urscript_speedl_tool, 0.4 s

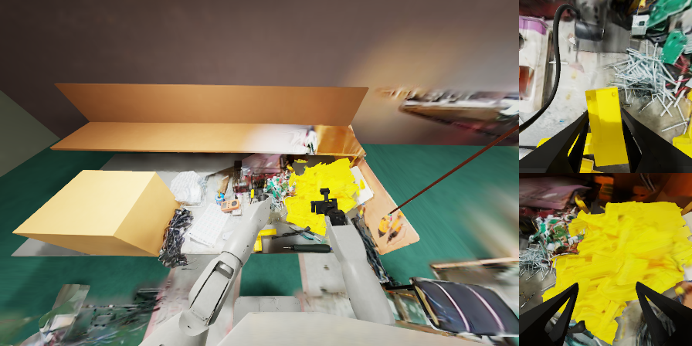R 350 741 430, 7 63 77, 99 -14 3, 89. L 9 875 469, -7 93 36, 98 0 18, 47. Base. Camera 943, 0 75 66, 100 0 0

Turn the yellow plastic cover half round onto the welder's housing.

speedl(in_tool([0.000, 0.000, 0.000, 0.00, 0.00, 0.00]), a=5) # right
rq_move(2) # right
speedl(in_tool([-0.069, -0.011, -0.087, -0.31, 0.05, 0.65]), a=5) # left
rq_move(155) # left
set_base([0.000, 0.000, 0.000])
